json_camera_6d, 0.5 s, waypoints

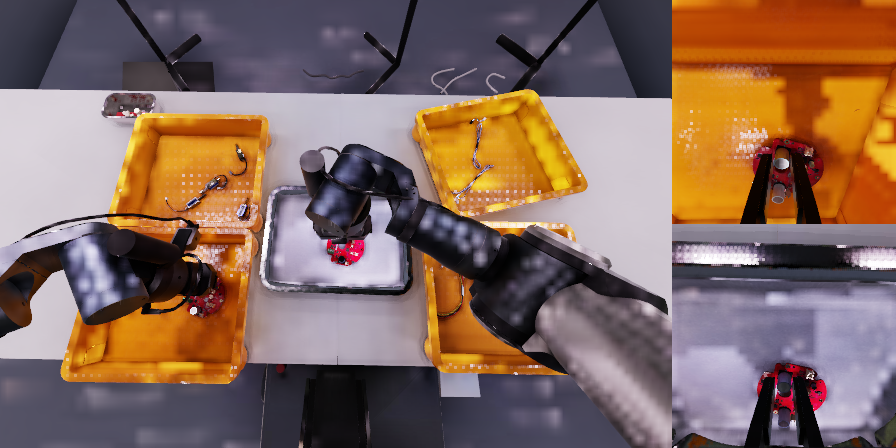R 14 19 594, 0 29 96, 100 1 0, 16. L -306 129 562, 0 28 96, 100 1 0, 16. Camera 602, 0 -29 -96
{"right": {"position": [0.014, 0.019, 0.594], "rotation": [0.014, -0.957, 0.289, 1.000, 0.013, -0.004], "gripper": 0.016}, "left": {"position": [-0.306, 0.129, 0.562], "rotation": [0.013, -0.958, 0.285, 1.000, 0.014, 0.000], "gripper": 0.016}}

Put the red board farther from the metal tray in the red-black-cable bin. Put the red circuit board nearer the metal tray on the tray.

{"right": {"position": [0.028, 0.016, 0.561], "rotation": [0.018, -0.959, 0.283, 1.000, 0.017, -0.004], "gripper": 0.000}, "left": {"position": [-0.301, 0.121, 0.534], "rotation": [0.011, -0.957, 0.289, 1.000, 0.011, -0.003], "gripper": 0.000}}
